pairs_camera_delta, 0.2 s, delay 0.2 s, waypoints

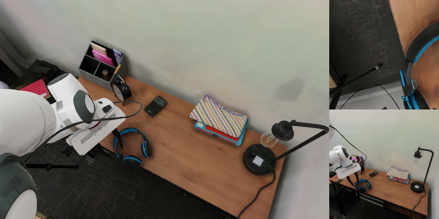R -182 151 857, 35 71 60, 70 -63 33, 46. Camera 929, 0 -45 -89

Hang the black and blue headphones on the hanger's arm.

position x=-4 y=+23 z=+53 rotation rx=+1.0 ry=+0.6 rz=+0.7 grip=-1
